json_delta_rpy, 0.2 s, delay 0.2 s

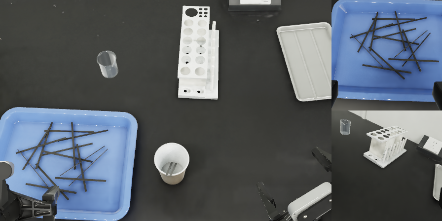R 261 -190 175, 87 41 -27, 49 -81 33, 97. L 220 295 162, 64 1 -77, -1 -100 -2, 97. Camera 5 -3 862, 48 5 -87, 4 -100 -4

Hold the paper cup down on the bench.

{"right": {"position": {"x": 4.6, "y": 18.1, "z": -14.4}, "rotation": {"roll": 0.1, "pitch": 2.5, "yaw": 4.5}}, "left": {"position": {"x": 19.4, "y": -1.5, "z": -7.0}, "rotation": {"roll": -0.2, "pitch": 5.4, "yaw": -0.1}}}
